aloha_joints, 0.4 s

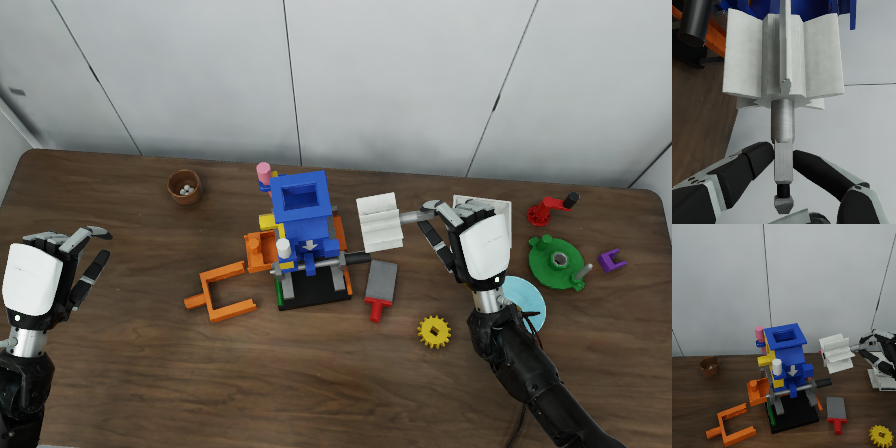R joints -32 -42 45 7 -28 -1 -49, 516 -163 217, 69 63 -35, 32 17 93, 12, tips 0 139 178, -5 168 174, -16 123 108, -30 128 112, -51 130 118. L joints 4 40 13 -27 35 -3 2, 407 321 248, 66 -46 -59, 54 -26 80, 19, tips 44 143 166, 43 179 163, 39 129 100, 54 131 101, 76 130 103. Camera 102 -56 1005, 44 4 -90, 8 -100 0
[0.064, 0.700, 0.229, -0.467, 0.610, -0.058, 0.030, 0.19, 0.044, 0.143, 0.166, 0.043, 0.179, 0.163, 0.039, 0.129, 0.100, 0.054, 0.131, 0.101, 0.076, 0.130, 0.103, -0.556, -0.740, 0.793, 0.123, -0.485, -0.012, -0.853, 0.12, 0.000, 0.139, 0.178, -0.005, 0.168, 0.174, -0.016, 0.123, 0.108, -0.030, 0.128, 0.112, -0.051, 0.130, 0.118]

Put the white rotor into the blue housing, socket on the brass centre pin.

[0.064, 0.700, 0.229, -0.467, 0.610, -0.058, 0.030, 0.25, 0.044, 0.143, 0.166, 0.043, 0.179, 0.163, 0.039, 0.129, 0.100, 0.054, 0.131, 0.101, 0.076, 0.130, 0.103, -0.571, -0.641, 0.758, 0.216, -0.464, -0.052, -0.807, 0.00, 0.000, 0.139, 0.178, -0.005, 0.168, 0.174, -0.016, 0.123, 0.108, -0.030, 0.128, 0.112, -0.051, 0.130, 0.118]
